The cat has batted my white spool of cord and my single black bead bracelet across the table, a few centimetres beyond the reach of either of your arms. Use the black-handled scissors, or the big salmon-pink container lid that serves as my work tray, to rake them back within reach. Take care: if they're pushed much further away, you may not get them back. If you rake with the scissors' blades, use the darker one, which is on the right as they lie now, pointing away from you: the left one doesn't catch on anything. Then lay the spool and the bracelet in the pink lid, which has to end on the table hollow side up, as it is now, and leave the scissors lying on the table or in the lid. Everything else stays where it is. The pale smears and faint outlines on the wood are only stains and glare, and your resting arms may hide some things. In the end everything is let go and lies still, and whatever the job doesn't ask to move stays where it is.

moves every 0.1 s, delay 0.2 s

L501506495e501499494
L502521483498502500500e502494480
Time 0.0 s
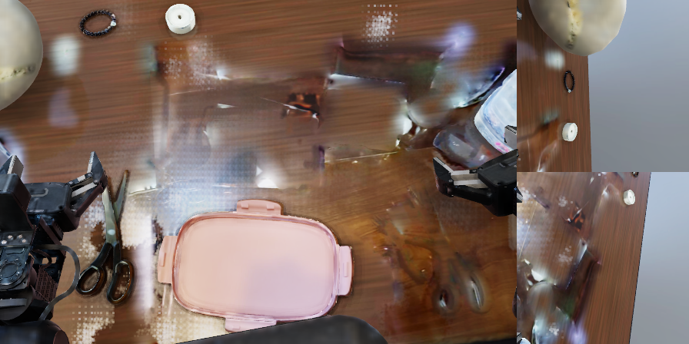C571 R569670319467557575592499540107e577665207 L424671320495528596600502505107e437666182

L504543464494504500500e504487462
L506558446491505500500e505479448
L509563432490506499500e505470441
L511560424490507500500e505464441
L511552424490507500500e504462448
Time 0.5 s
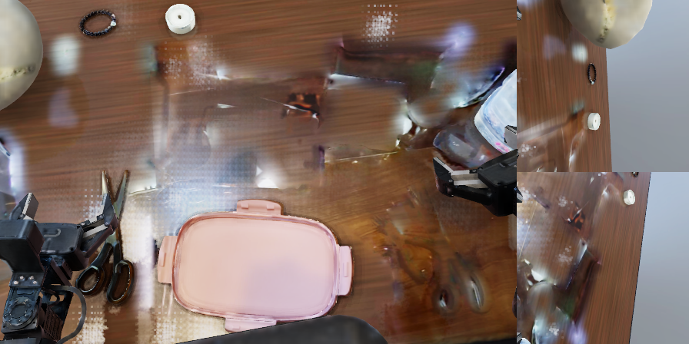C571 R569670319467557575592499540107e577665207 L427686305501533595600501498107e439661170

L511539435491506500500e503466460
L507523457494504500500e502477476
L503510480497502500500e500490490
L499503494
hold
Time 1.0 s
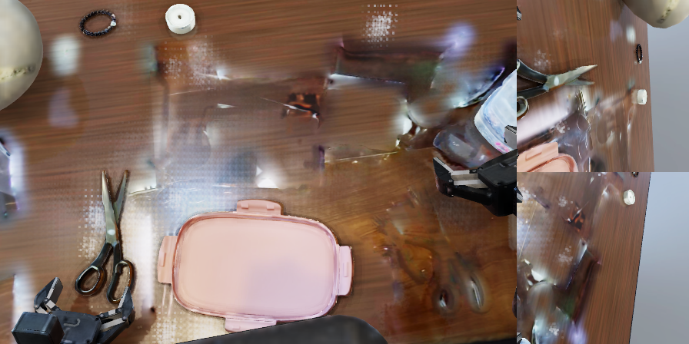C571 R569670319467557575592499540107e577665207 L433704276511544589599500488107e441647150

hold
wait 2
L499510501500500500494
L498519502500500500494
L499521503500500500492e479505508
L500517504500500500495e472502508
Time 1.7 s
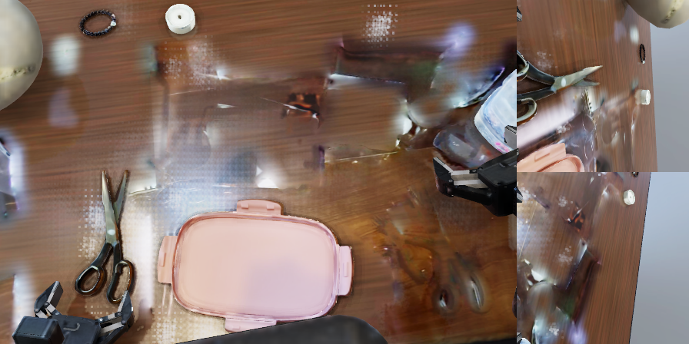C571 R569670319467557575592499540107e577665207 L432708276511544589599500488103e439647150

L502510502499502500460
L502503501500501500460
L501499501500500500463
L501499501500500500474
L501499501500500500474
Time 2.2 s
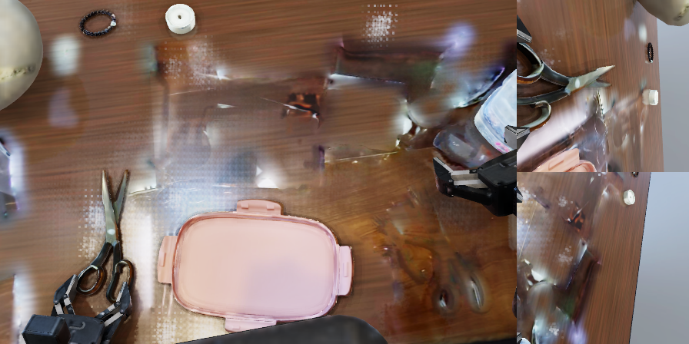C571 R569670319467557575592499540107e577665207 L431713277511544589599500488079e433648152

L501499501501500500474
L501491508
L500483514
L499481528500499499490
L498485536e481514523
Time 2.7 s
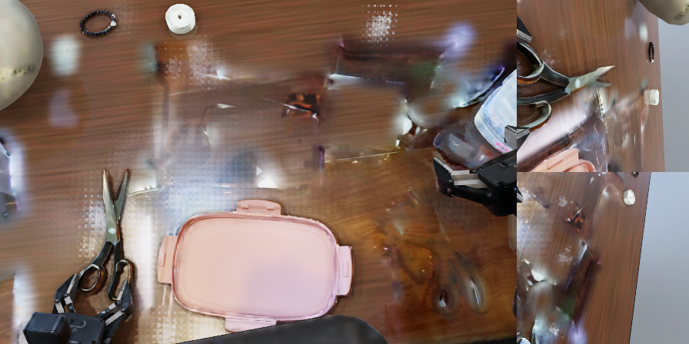C571 R569670319467557575592499540107e577665207 L432710279511545589599500487079e432649154

L499486539500499500490e479516528
L501489538
L502489540500499500490
L500490541499498500490
L501492528
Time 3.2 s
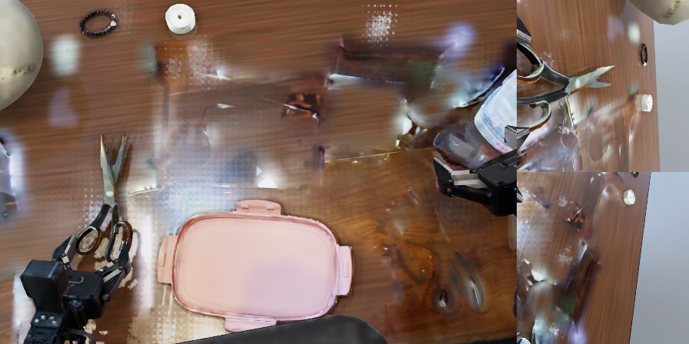C571 R569670319467557575592499540107e577665207 L431707296509548587600500490079e427656165

L501487527498498500490e493510526
L500486529494496499490e493513535
L500475538496496500490
L500480527
L502475534496496499490
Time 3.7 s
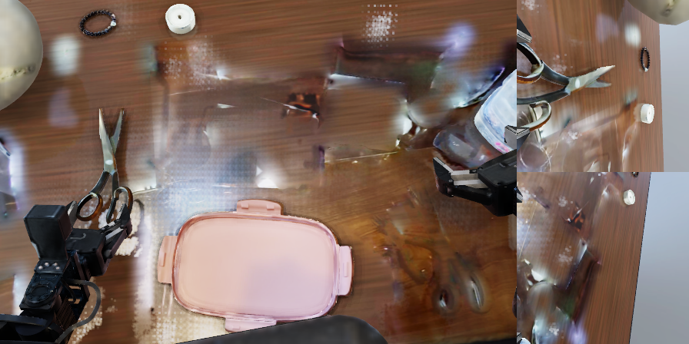C571 R569670319467557575592499540107e577665207 L430703310504556583600499496079e426663184

L501472543490492499490
L500456558492491499490
L501456559491491498490e519495600
L500457558490491498490e521481600
L498456559491491499490
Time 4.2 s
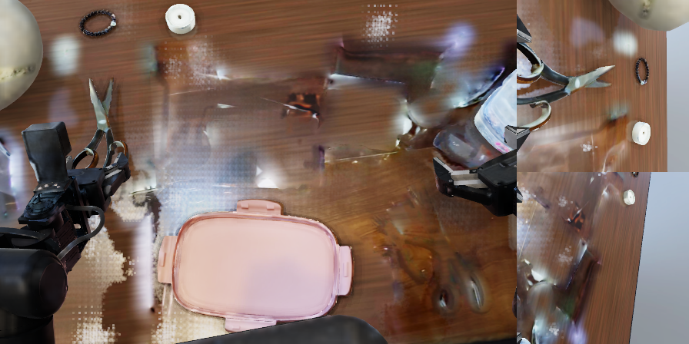C571 R569670319467557575592499540107e577665207 L430692328495571570600498510079e431665216

L501457558491491498490
L495461556487490499490e491443581
L496463550489491499490e497444569
L500468540493494498490
L502484520497498499490
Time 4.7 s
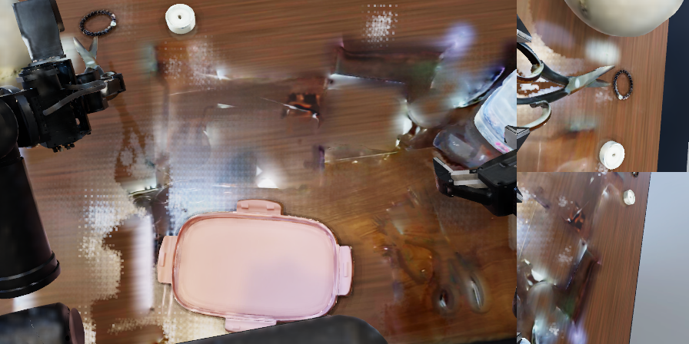C571 R569670319467557575592499540107e577665207 L429675353485583554597500526079e432651253

L501492508
hold
hold
hold
L499505504
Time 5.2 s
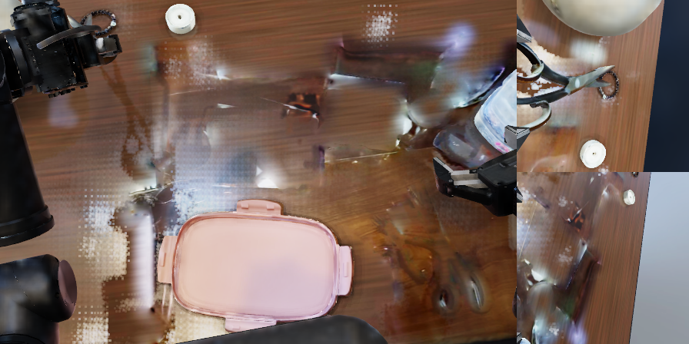C571 R569670319467557575592499540107e577665207 L429671358485585551596500527079e431641262

L498510508
L497516511
L497519514499501501490e480489503
L496521514e480486504
L493522513
L495520510
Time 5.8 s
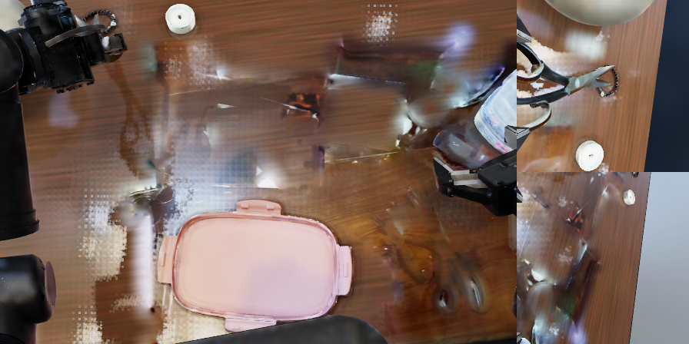C571 R569670319467557575592499540107e577665207 L428679364487585551596499527079e427638263

L498518507
L498514505
L499512503e494494502
L501507494e491504494
L500504484
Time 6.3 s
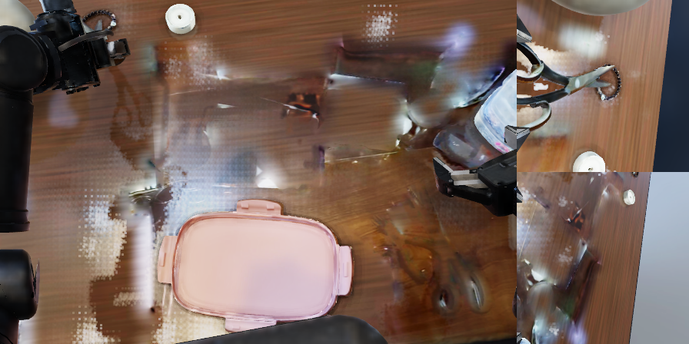C571 R569670319467557575592499540107e577665207 L428688368487585551596499527079e424637263

L507504475501500500490
L509506470
L509508467502501499490
L508507467e490525469
L508507467501500500490e490522469
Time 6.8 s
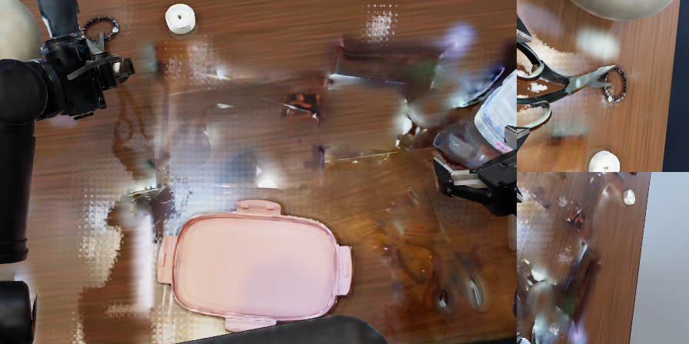C571 R569670319467557575592499540107e577665207 L430689358485584552596501527079e422644255

L508507467
L510507466501501500490
L508507467502500500490
L508506467
L510505466
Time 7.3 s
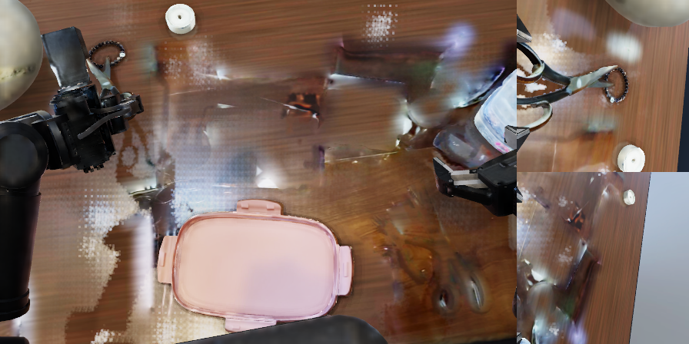C571 R569670319467557575592499540107e577665207 L434691342484582555596501527079e419655241

L509505466
L508505467501500500490e494510470
L507505471e494507473
L507504475
L506491487
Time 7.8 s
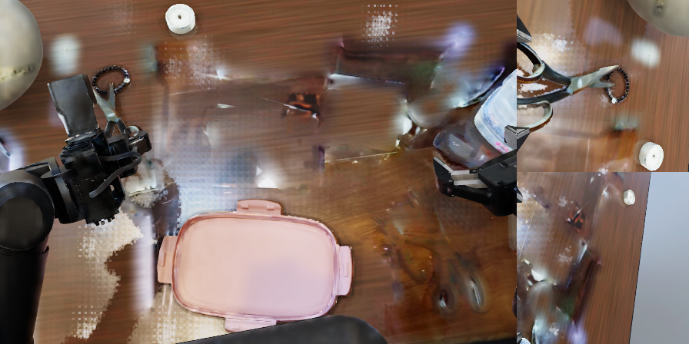C571 R569670319467557575592499540107e577665207 L438692327484581556596500527079e418661227

L503478498500501500490
L508476517501504500490
L514482529501507499490
L515488527500507499490
L515489528500507500490e496484531
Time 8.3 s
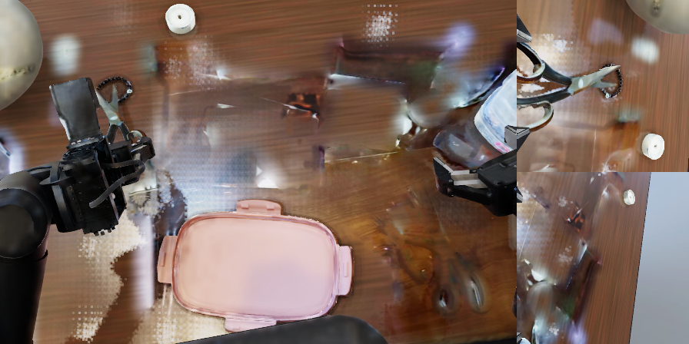C571 R569670319467557575592499540107e577665207 L441687326486582556597501523079e418661228

L517491531500507500490e496480534
L515491531500507501490
L514491530500507500490
L515491528500507500490
L512492525500505500490
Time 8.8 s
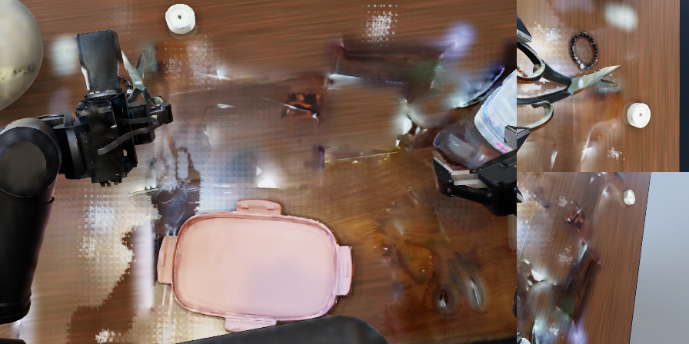C571 R569670319467557575592499540107e577665207 L450683341495582557600500509079e418652244

L511493520500505500490e497481520
L506495511e493486512
L502496510501502501490
L504497510500502500490
L505496510
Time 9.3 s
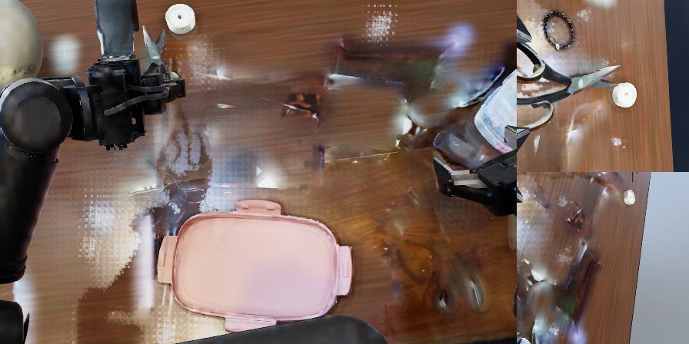C571 R569670319467557575592499540107e577665207 L454681350499582557600500502079e418645254

L505496508500502500490
L505497507e497491507
L504497507500502500490
L503497507
L502498507501502501490
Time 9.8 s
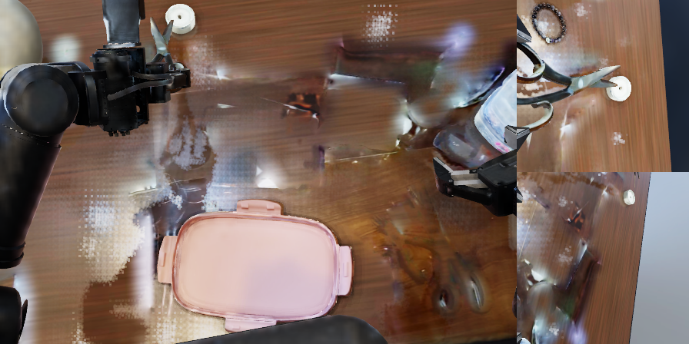C571 R569670319467557575592499540107e577665207 L456680354501583556600500499079e419641257

L503498504
L501498501
hold
hold
L502501507
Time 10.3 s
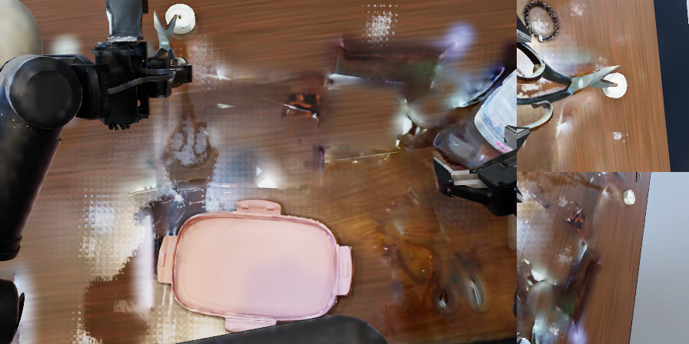C571 R569670319467557575592499540107e577665207 L456680355501582557600500497079e419639259

L503502514
L504503521
L504503525
L504503527
L504503527
L504502527500499501490
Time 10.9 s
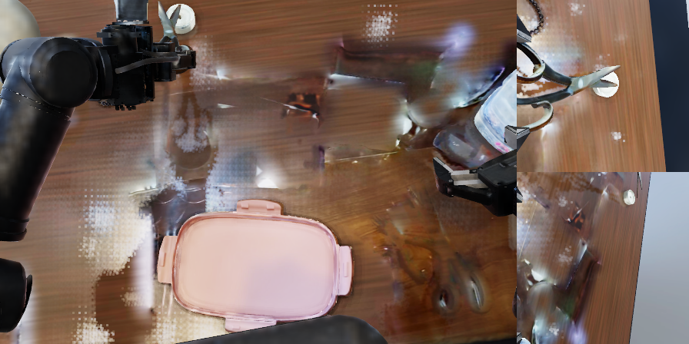C571 R569670319467557575592499540107e577665207 L458682366502582557600500497079e424633265

L503502527
L503506523
L502509517
L501514511
L501516508e514488507
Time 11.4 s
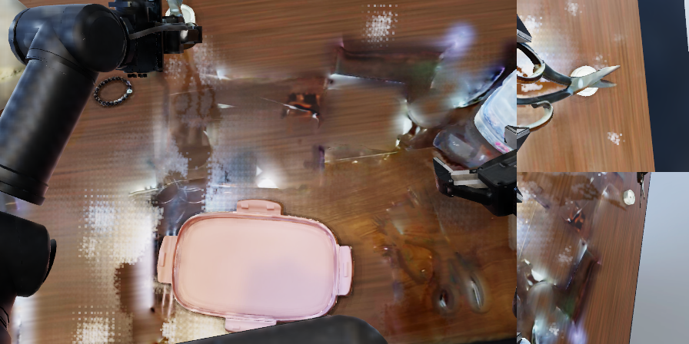C571 R569670319467557575592499540107e577665207 L459686377501582557600501498079e433624273

L500515505e513490505
L497512505
L499504494498500500490
L500497484496500500490
L499494476494500500490
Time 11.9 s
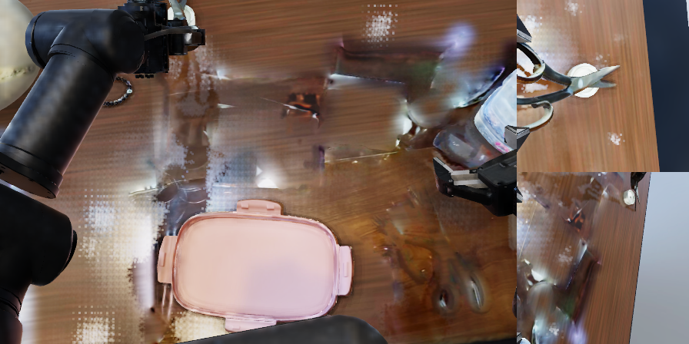C571 R569670319467557575592499540107e577665207 L459692380500583556600501498079e438621275

L500494470493500500490
L501494468493501499490
L500494467493500499490
L500494468493500499490
L501495468494500499490
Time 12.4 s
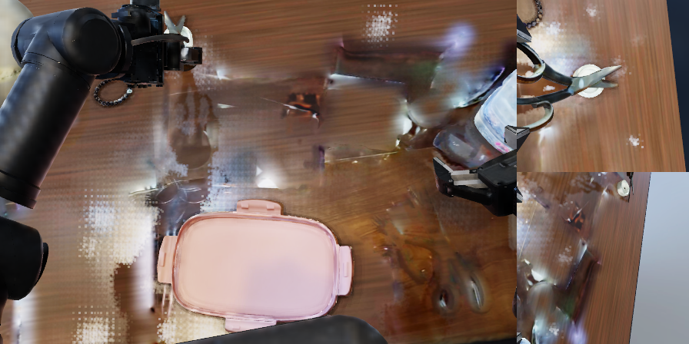C571 R569670319467557575592499540107e577665207 L458688364499589545600502498079e428627270

L499497468495500499490
L500500468496501499490e480515484
L499501468e479514483
L497501467498500501490
L500502471497500500490
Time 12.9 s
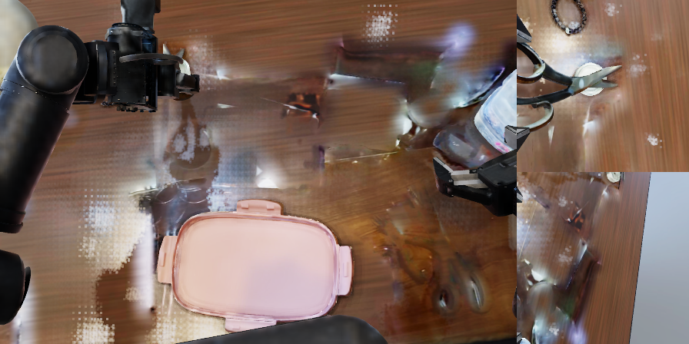C571 R569670319467557575592499540107e577665207 L458685348500592538600501498079e421634264

L500502476
L501491487e487497495
L501480495e487488502
L507475501506501501490
L516478502512500500490
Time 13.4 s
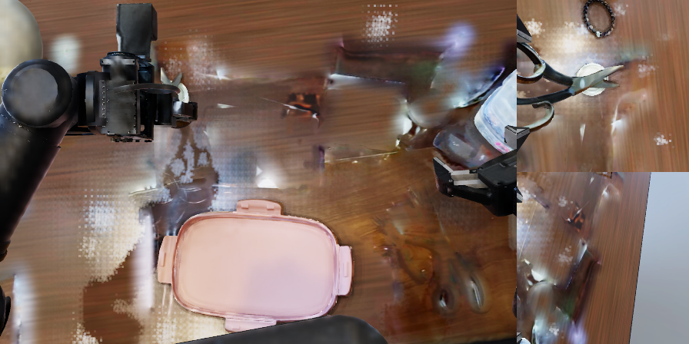C571 R569670319467557575592499540107e577665207 L458682338500594535600501498079e415638258

L520486499512501499490
L518490497510501499490e492503492
L510495498505500499490e492498496
L502499498
hold
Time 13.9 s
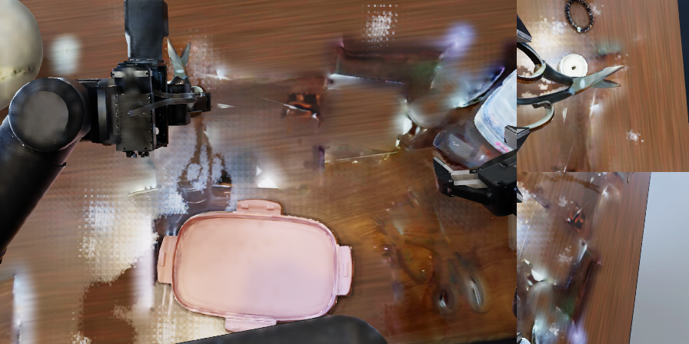C571 R569670319467557575592499540107e577665207 L466675339500586550600501498079e412638256

hold
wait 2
L505506499505501499490
L509514498509502499490
L514527491512504499490
L517532489514504498490
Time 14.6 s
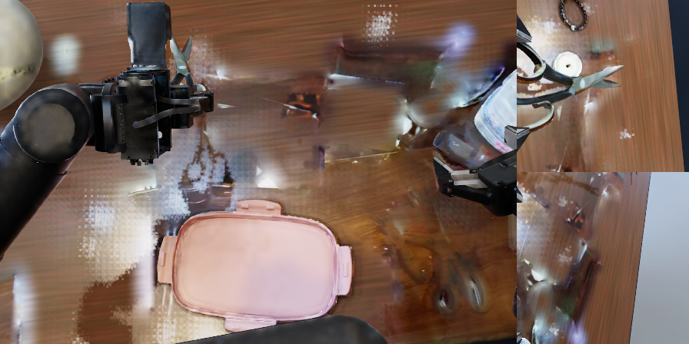C571 R569670319467557575592499540107e577665207 L467676340501582557600500497079e411641252

L519536486514505498490
L519536487514505498490
L520537486514505498490
L519536486514504499490
L518539485508503499490
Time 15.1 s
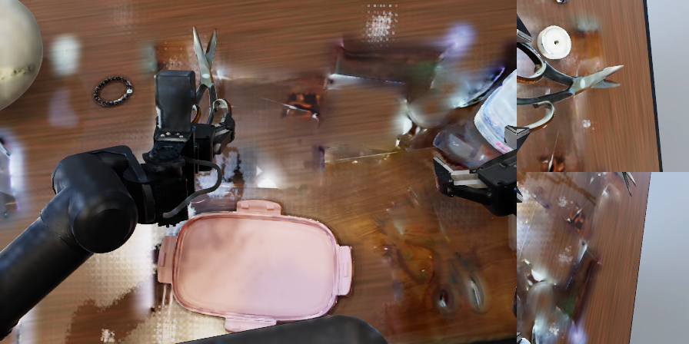C571 R569670319467557575592499540107e577665207 L474688338508563577600500490079e409650240

L517541486503502499490
L513532491502501500490
L512529491
L513529493
L509526494e515510492
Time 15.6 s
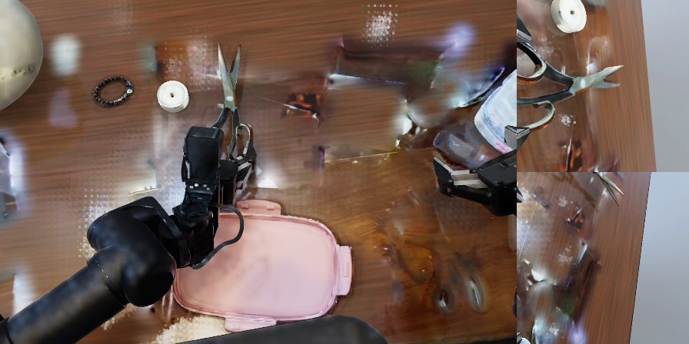C571 R569670319467557575592499540107e577665207 L482704334511552585599501486079e413657232

L504520496e511508492
L499511498499499500522
L500505499499499500522
L500501499500500500518
L500502499500500500505
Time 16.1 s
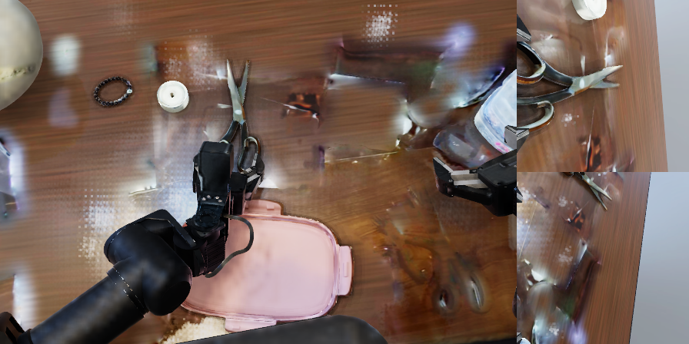C571 R569670319467557575592499540107e577665207 L485713333511552584599501486087e418660230

L499502499
L500502498
L500502499
L498493502
L496484504499500500500
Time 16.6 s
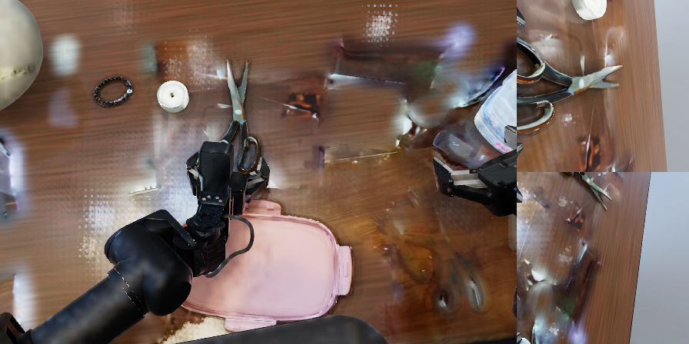C571 R569670319467557575592499540107e577665207 L485713333511552584599501486100e418659231

L489472513494500500504
L483465520490500501500
L483465524493499502506
L487473520494500501500
L494487510496500500500
